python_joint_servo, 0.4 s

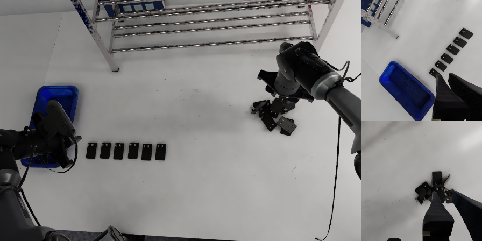R joints 24 116 -94 -8 66 57, 404 -140 88, 15 -5 -99, -49 -87 -3, 34. L joints 42 75 -56 -29 66 108, 259 393 174, 43 -19 -88, -78 -57 -26, 18. Camera 22 20 823, 39 14 -91, 4 -99 -14
right.servo_j([0.419, 2.020, -1.645, -0.136, 1.154, 0.999])
right.gripper.move(0.034)
left.servo_j([0.727, 1.302, -0.975, -0.506, 1.145, 1.878])
left.gripper.move(0.018)

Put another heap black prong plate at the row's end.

right.servo_j([0.411, 2.062, -1.590, -0.139, 1.054, 0.998])
right.gripper.move(0.035)
left.gripper.move(0.020)
